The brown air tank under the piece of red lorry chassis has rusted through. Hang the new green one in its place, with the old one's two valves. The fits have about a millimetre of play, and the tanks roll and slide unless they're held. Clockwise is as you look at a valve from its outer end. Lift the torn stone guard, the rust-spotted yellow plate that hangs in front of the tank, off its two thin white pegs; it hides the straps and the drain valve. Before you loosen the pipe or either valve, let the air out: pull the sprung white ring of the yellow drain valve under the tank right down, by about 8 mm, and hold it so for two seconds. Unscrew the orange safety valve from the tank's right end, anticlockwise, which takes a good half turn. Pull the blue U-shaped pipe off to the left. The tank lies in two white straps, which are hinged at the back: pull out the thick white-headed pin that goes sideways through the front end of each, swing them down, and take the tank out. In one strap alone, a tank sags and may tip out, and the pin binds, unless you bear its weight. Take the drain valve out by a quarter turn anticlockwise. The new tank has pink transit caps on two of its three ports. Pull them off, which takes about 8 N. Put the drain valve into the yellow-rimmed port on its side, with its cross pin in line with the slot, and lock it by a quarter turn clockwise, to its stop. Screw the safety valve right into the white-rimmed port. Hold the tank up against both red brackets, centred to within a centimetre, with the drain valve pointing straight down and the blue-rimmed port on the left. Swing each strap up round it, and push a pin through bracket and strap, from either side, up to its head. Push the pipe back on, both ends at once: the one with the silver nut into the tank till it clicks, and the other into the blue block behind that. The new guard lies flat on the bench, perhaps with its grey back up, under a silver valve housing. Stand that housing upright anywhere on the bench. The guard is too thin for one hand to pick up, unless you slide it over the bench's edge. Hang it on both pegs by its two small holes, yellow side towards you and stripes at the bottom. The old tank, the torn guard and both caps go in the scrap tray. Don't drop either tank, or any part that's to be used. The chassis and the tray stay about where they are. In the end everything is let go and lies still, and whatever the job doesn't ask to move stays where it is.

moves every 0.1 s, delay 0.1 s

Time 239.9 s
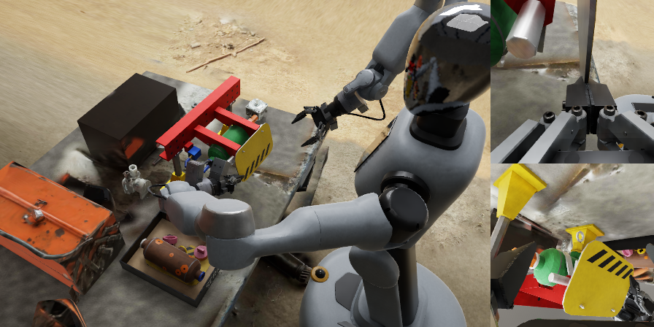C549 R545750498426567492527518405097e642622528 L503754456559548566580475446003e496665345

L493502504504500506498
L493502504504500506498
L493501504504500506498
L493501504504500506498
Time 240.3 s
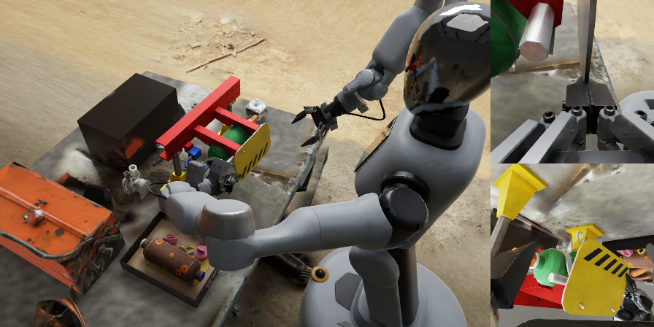C549 R545750498426567492527518405097e642622528 L501754458555548568582484445003e496666345

L493502505504500505498
L493502505504499505498
L492502504503499506498
L494501503503500505498
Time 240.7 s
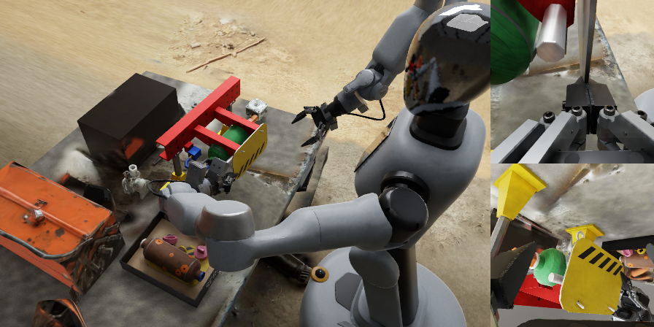C549 R545750498426567492527518405097e642622528 L498755460551549571583493444003e496666345

L497500502502500503498
hold
hold
hold
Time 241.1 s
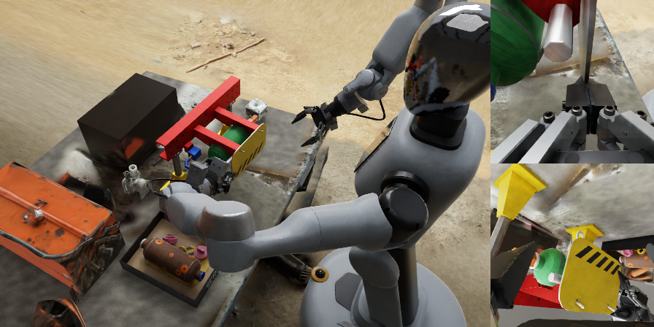C549 R545750498426567492527518405097e642622528 L497755460550549572583497444003e496666345

hold
L500500500500500500514
L500500500500500500511
L500500499500500500508
hold
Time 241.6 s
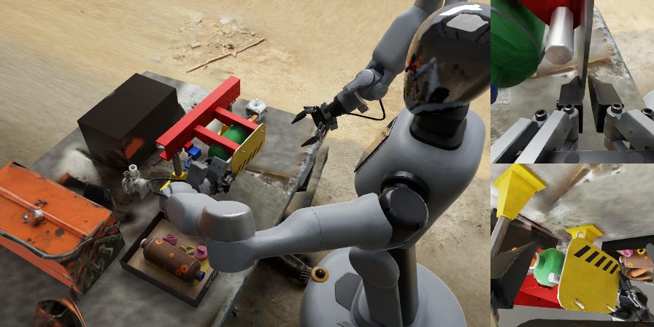C549 R545750498426567492527518405097e642622528 L497755460549549572583498444011e496666345

hold
L501502499
L501502499
L497498494
L493494488
L489490483
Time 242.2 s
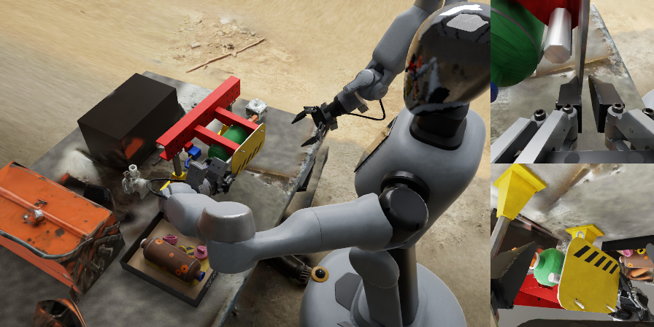C549 R545750498426567492527518405097e642622528 L496754459550549572583498444012e497666343

L488489480
L493488473499500500529
L498487468499500500529
L502489472500500500530
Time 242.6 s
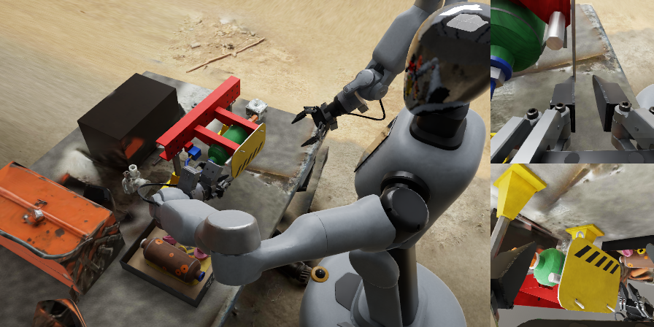C549 R545750498426567492527518405097e642622528 L493749450550549572583498444027e499664336

L503492479500500499515
L503497489499500499508
L501500496
L502501499
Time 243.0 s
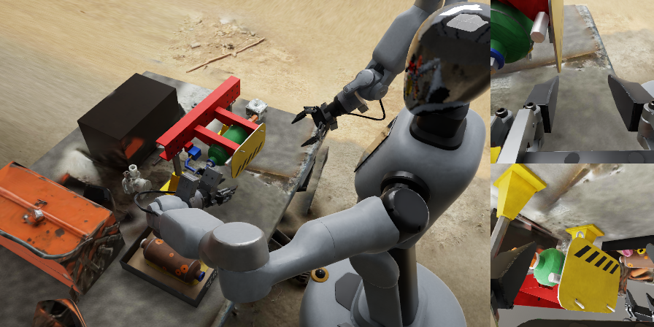C549 R545750498426567492527518405097e642622528 L493746443550549572583497444049e502662330

hold
hold
L499502499
L499502499
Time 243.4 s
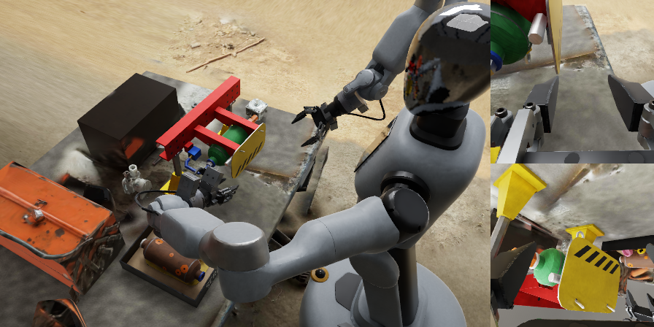C549 R545750498426567492527518405097e642622528 L494746443550549572583497444049e502662330

hold
hold
hold
hold
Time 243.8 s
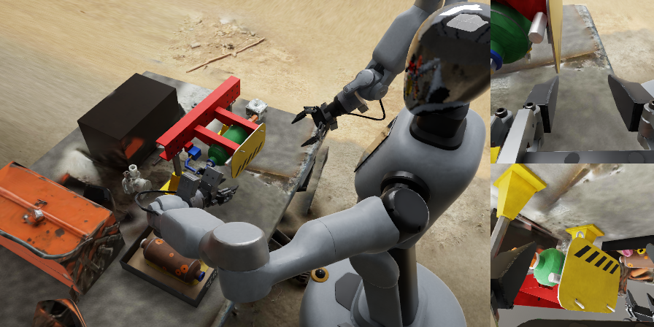C549 R545750498426567492527518405097e642622528 L494746443550549572583497444049e502662330

hold
hold
hold
hold
